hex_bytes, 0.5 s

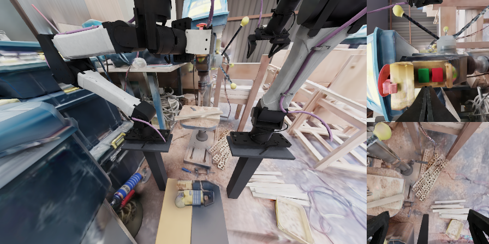R 351 41 569, 3 89 45, 99 2 -10, 90. L 46 -12 454, 62 6 79, -4 100 -4, 0. Camera 376, -3 58 82, 100 6 0

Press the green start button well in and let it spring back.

8008008008008008000007D47DF89D800800800FFF
